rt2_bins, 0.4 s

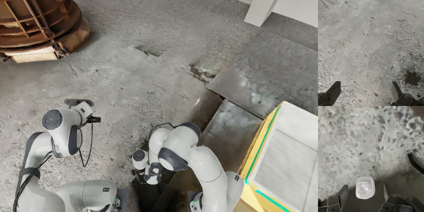R 214 106 24, 0 0 -100, 43 -90 0, 66. L 352 368 535, 51 2 -86, 0 -100 -2, 87. Camera -111 -2 1353, 57 0 -82, 2 -100 2

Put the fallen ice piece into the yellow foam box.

0 128 128 128 128 128 128 65 128 128 128 128 128 128 1
